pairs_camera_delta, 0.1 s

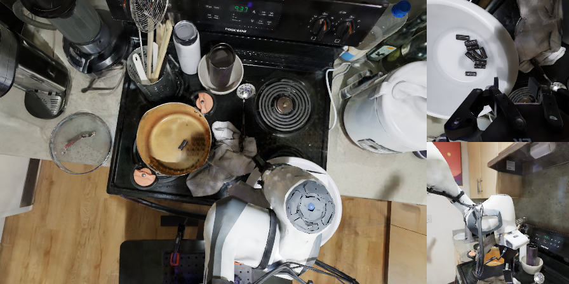R 150 85 682, 5 -1 100, -63 -78 2, 54. Camera 861, 1 -11 -99

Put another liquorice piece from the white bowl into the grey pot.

position x=+34 y=+16 z=+0 rotation rx=+2.0 ry=+1.2 rz=+0.8 grip=-1
